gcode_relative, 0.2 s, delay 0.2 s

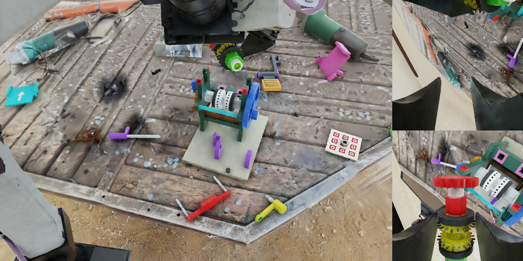R 367 32 242, 23 61 -76, 15 -79 -59, 47. L 294 91 338, 73 1 -69, -69 -7 -72, 38. Camera -82 1 558, 61 15 -78, 15 -99 -8

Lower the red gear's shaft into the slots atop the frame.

T1 G91 G1 X-0.4 Y7.3 Z-5.0 A-6.3 B-7.4 C10.3 S1.6
T2 G91 G1 X-2.5 Y39.8 Z-2.0 A-6.7 B4.3 C9.9 S37.1
